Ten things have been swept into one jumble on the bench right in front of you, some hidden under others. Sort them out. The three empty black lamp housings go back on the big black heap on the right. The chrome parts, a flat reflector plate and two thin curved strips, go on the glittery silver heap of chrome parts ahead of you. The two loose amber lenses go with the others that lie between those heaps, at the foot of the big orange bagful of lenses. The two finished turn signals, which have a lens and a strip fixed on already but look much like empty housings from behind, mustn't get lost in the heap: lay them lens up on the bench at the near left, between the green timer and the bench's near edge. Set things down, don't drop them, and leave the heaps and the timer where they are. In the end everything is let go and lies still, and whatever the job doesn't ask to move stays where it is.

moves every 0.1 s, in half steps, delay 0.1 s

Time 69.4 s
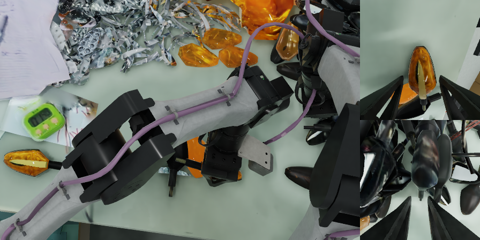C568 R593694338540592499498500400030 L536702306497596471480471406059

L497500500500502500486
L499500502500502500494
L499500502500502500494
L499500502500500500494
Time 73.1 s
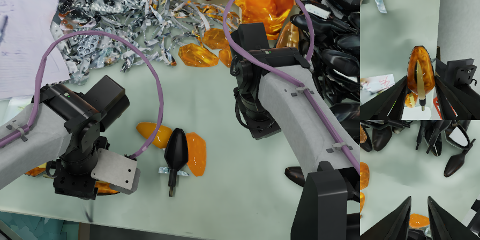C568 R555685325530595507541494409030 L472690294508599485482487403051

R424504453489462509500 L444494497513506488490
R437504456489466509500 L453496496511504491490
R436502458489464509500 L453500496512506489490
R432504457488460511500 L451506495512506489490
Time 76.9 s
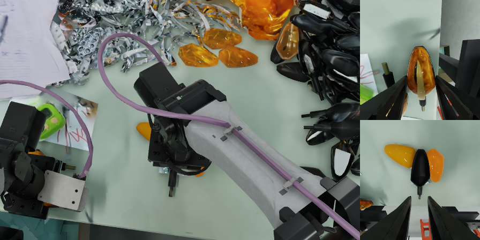C568 R515690305502600498600498494030 L456703292520598500481503402063

R500546473502506501500 L505494504
R495536493505508504500 L502496501
R496534499506508505500
R496532499505506504500
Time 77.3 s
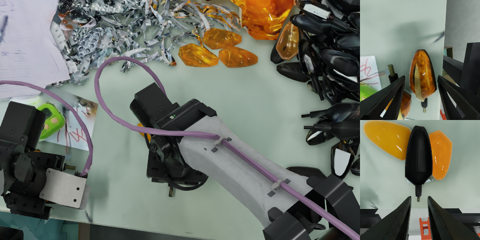C568 R515696301502600497600498493030 L457703292522598501481506402063

R498532496503504503500
R498530496
R501528496
R502526494
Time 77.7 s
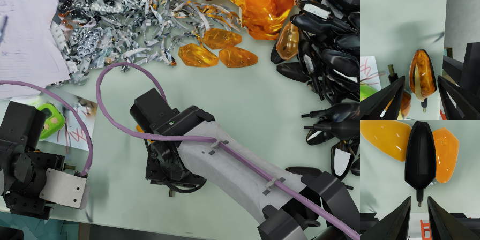C568 R514699301501600498600499493030 L457703292522598501481505402063

R502524494
R502526494
R502520494
R504516495
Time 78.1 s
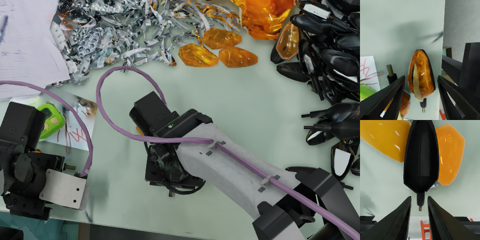C568 R514702301501600498600499493030 L456703292522598500481505402063

R504512495
R505510494
R505510494
R507510492
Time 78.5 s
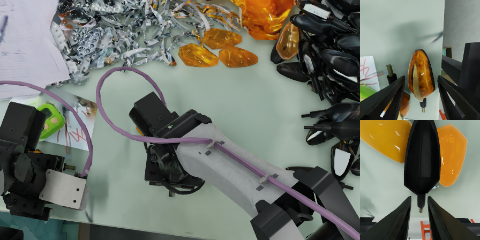C568 R514702301501600499600499493030 L456703292522598500481505402063

R505510494
R504506495
hold
hold
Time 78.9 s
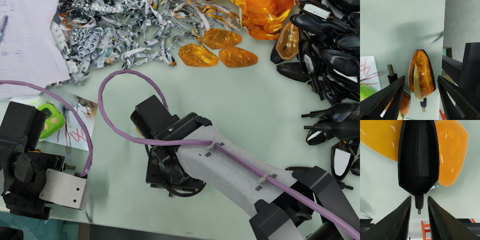C568 R515703301501600498600499492030 L457702292522598501481505402063

hold
hold
R500500500500500500479
R500500500500500500479
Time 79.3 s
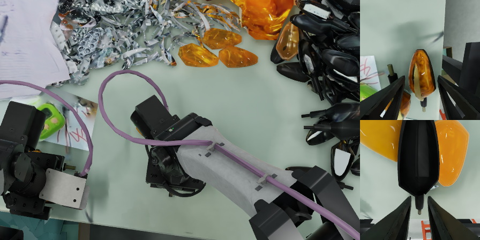C568 R515703301501600498600499492021 L456702292522598501481505402063

R500498500500500500489
R500498500500500500494
R500498500500500500494
R500498500500500500494
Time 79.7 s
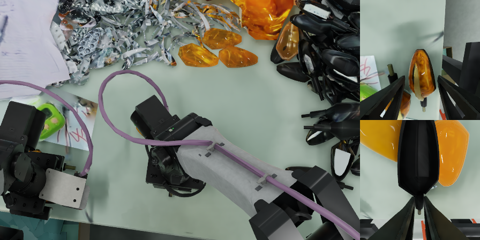C568 R515703301501600498600499492016 L456702292522598501481505402063

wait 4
R502470501501506498485
R504442501500512497490
R515416507501526496490
R521398516504538495490
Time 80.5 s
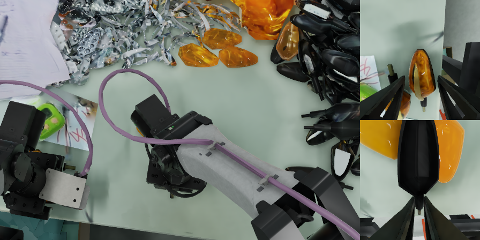C568 R515699300502600497599497487015 L456702292522598501481505402063

R547412519502546494490
R574430522499552489490
R569458515498540490490
R572466518499540489490
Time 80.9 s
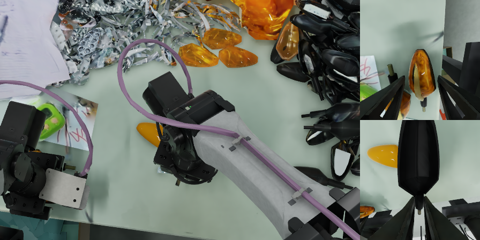C568 R522689303503600496593496464015 L456702292522598501481505402063

R574468525502540489490
R561468527505534491490
R569466534508536491490
R573468532506538490490
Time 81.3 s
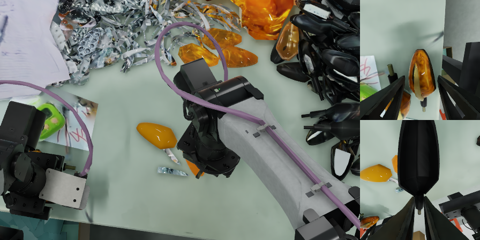C568 R531687306505600493585491448015 L456702292522598501481505402063

R563470528505532491490
R572470530506534490490 L500498500
R574470530505536488490
R564476527504530490490
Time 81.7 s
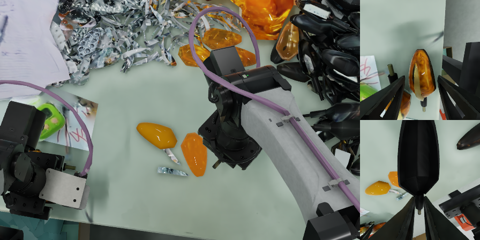C568 R541684309506600492574490433015 L456702292522598501481505402063

R573476529503534487490 L500470497
R574480527501536487490 L501440498
R565484522499532489490 L500438500
R567482524499532489490 L517442496497500503500
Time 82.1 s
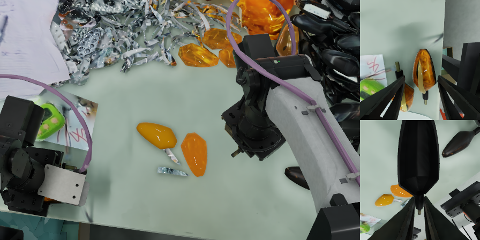C568 R551681314507599492559489420015 L457695295522597505482509402063

R564482521498530487490 L530454487490500505500
R574482525498536487490 L556462493489498506500
R583480527499540486490 L568470504492492506500
R575482520498536487490 L563484507493486508500
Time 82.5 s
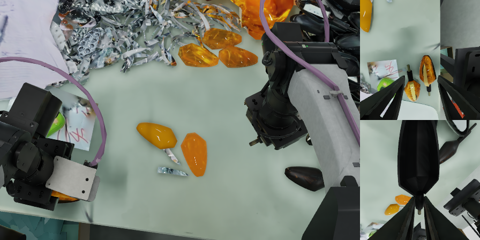C568 R560680317508599490544488411015 L465688295521598501475506403063

R577482522498536487490 L565492511496482507500
R579482521496540486490 L569494521500482506500
R569484518496534486490 L563496523502484504500
R576486519496538486490 L567498527505484504500
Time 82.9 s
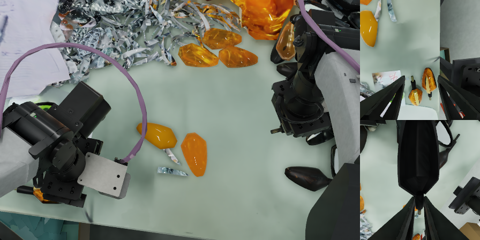C568 R571678322509599488525486404015 L476687296516599498477502403063

R582486518496542486490 L574500527505486504500
R569488515495534488490 L558500521505488504500
R573492516495526488490 L563500525505488504500
R576494516495516490490 L567500524503488505500
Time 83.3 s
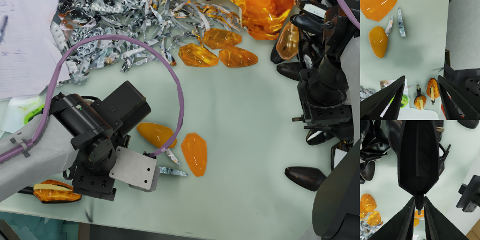C568 R580677325509599486507485401015 L485687299513599499480501402063

R582496521495514490490 L577500524503490505500
R586508520497510492490 L578502523502490507500
R575516515494502492490 L567504521503490508500
R563520513494496495490 L558502519503490508500
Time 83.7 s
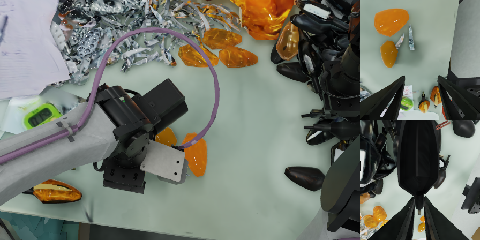C568 R591678329509598485499485401015 L499686303510600499481501402063

R548514512495494493490 L535504509502492507500
R539516510498494493490 L524504505501492508500
R530518508499496492490 L520504504501492508500
R527522508499496492490 L523504504499494510500
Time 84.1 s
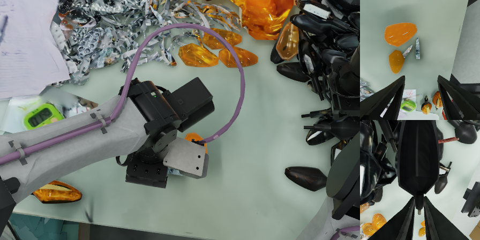C568 R595681330509598484500484401015 L505686304507600500483502401063

R527524505498498493490 L520506504501494508500
R526528501495498493490 L514506502499496507500
R525528498495498493490 L511506502499496507500
R524526497495498493490 L513506501499496507500
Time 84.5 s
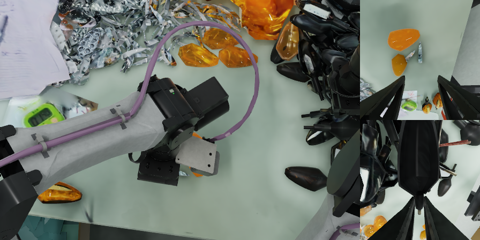C568 R596684332509598485500485401015 L508686305505600500484501401063

R522526496497498495490 L514506502501496508500
R521522497497498495490 L510506501499496507500
R520518496495498496490 L504506498500496506500
R517514499495498496490 L498506499
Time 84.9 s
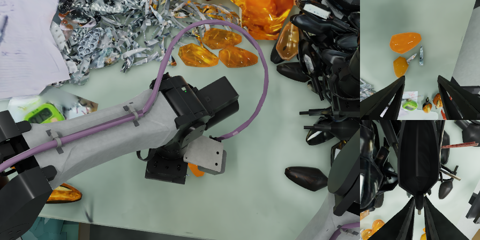C568 R597686332510598485500485401015 L511686306503600500484501401063

R515512498495498496490 L497506497
R515510498 L497506497
R515506498 L497506497
R514504496 L497506497
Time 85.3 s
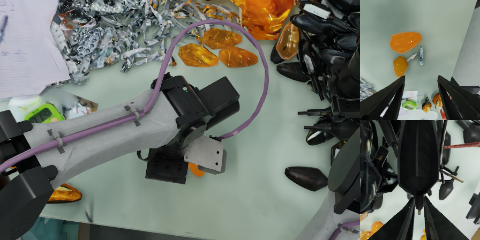C568 R598687332510598484501484401015 L511686306503600501485501401063

R513502498 L498504499
R508500499 L498504499
hold
hold
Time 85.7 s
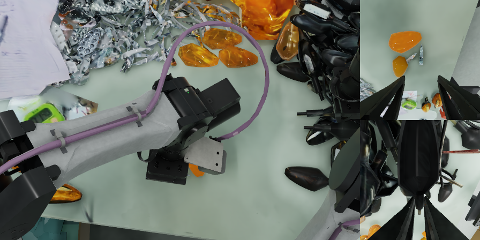C568 R599688331512598483501483402015 L510687306501600501486501401063

hold
hold
hold
L500506500500502500464
L501512498500502500464
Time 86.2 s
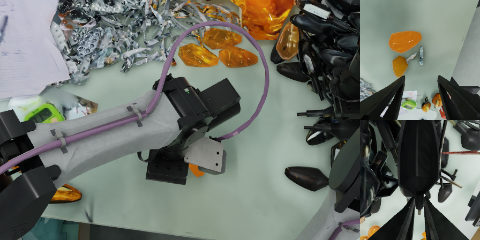C568 R599688331512598483501483402015 L510687306501600501486501401047

L501518498500502500480
L501524498
L498526499
L500526500500504500500
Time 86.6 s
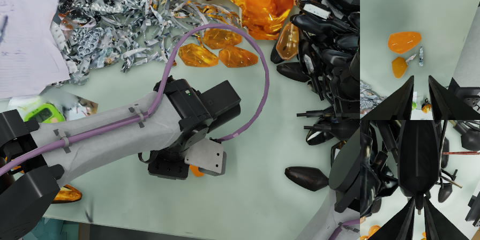C568 R599687331512598483501483401015 L511689305501600500486500401027

L500526500
L502526501
L500528500
L503526500500506500500
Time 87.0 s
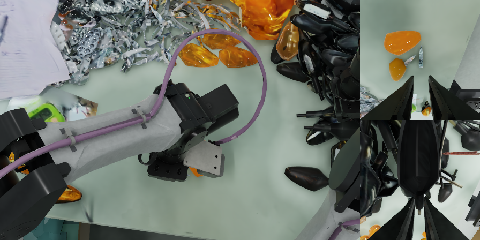C568 R599687331512598483501483401015 L510692305501600500486500401027

L501526498500506500500
L503520500501506498500
L500522500
L500522500
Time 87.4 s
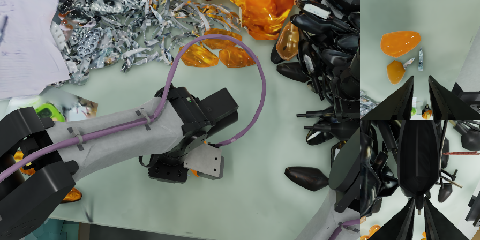C568 R599687331512598483501483401015 L511694305501600500485500401027

L499524502
L500526500
L500526500
L500526500
